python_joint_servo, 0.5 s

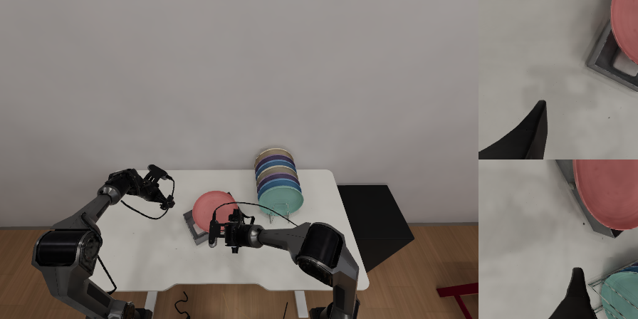R joints 59 109 -64 -42 40 2, 279 -18 179, 47 -1 -88, 88 -5 47, 58. L joints 0 96 -66 -15 47 40, 378 265 243, 28 -19 -94, -53 -85 1, 100. Camera -96 -31 1005, 66 0 -75, -1 -100 0
right.servo_j([1.023, 1.896, -1.111, -0.738, 0.697, 0.029])
right.gripper.move(0.058)
left.servo_j([-0.007, 1.668, -1.160, -0.258, 0.818, 0.692])
left.gripper.move(0.100)

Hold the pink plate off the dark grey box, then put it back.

right.servo_j([1.046, 2.035, -1.205, -0.857, 0.626, 0.076])
right.gripper.move(0.050)
left.servo_j([-0.017, 1.765, -1.245, -0.288, 0.768, 0.759])
